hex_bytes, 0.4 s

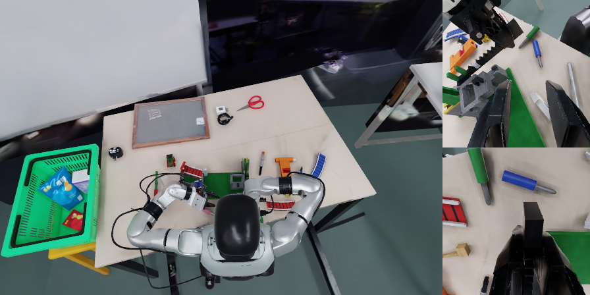R 87 1017 339, -2 100 1, -100 -2 -4, 10. L -43 965 331, 87 48 -10, -36 50 -79, 29. Camera 1095, -2 86 51, 100 2 0

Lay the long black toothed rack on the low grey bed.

82380986D81480E81CFFF7F98228037DC822791A52
